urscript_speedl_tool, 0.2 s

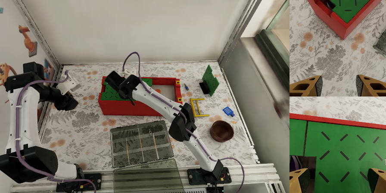R -44 711 517, 17 72 67, 98 -20 -3, 69. L -310 630 388, 36 87 33, 68 0 -74, 41. Camera 879, 1 84 54, 100 -1 0

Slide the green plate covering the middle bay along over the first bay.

speedl(in_tool([-0.015, -0.007, 0.017, 0.00, 0.00, 0.00]), a=5) # right
rq_move(63) # right
speedl(in_tool([0.000, 0.000, 0.000, 0.00, 0.00, 0.00]), a=5) # left
rq_move(144) # left
